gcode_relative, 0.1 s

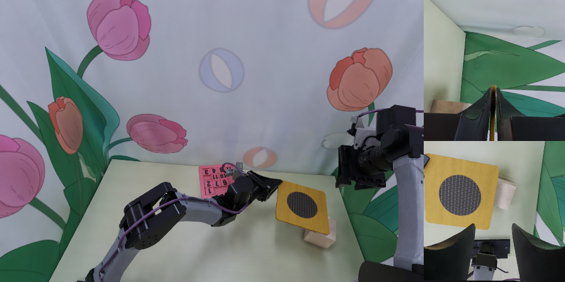R 272 -360 304, 44 0 -90, -4 -100 -1, 49. L 362 -211 163, 74 -67 -9, 6 -7 100, 6. Camera -103 -6 815, 70 5 -71, 8 -100 1

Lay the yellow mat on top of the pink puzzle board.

T1 G91 G1 X0.0 Y0.0 Z0.0 A0.0 B0.0 C0.0 S49.7
T2 G91 G1 X3.0 Y14.2 Z2.1 A0.3 B0.2 C0.9 S0.0
